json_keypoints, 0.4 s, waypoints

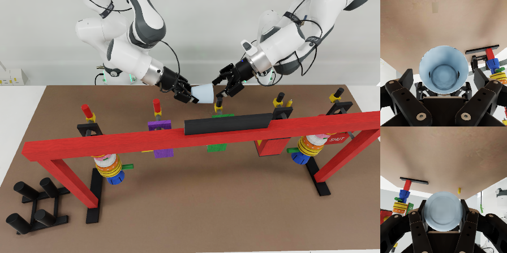R 420 9 209, 6 80 -60, -98 -6 -18, 61. L 412 85 228, 16 -76 -62, 98 6 18, 88. Camera 1047 -42 876, -58 3 -81, 3 100 2
{"right": {"points": [413.6, -86.7, 280.8, 460.3, 11.5, 215.8, 380.7, 6.4, 201.5]}, "left": {"points": [392.8, 176.4, 302.6, 464.7, 87.7, 237.3, 359.1, 81.6, 217.9]}}

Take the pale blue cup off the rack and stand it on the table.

{"right": {"points": [416.6, -84.9, 278.2, 443.2, 12.4, 209.9, 402.5, 9.6, 202.7]}, "left": {"points": [393.4, 182.0, 308.0, 465.1, 91.2, 245.7, 359.8, 84.4, 226.7]}}
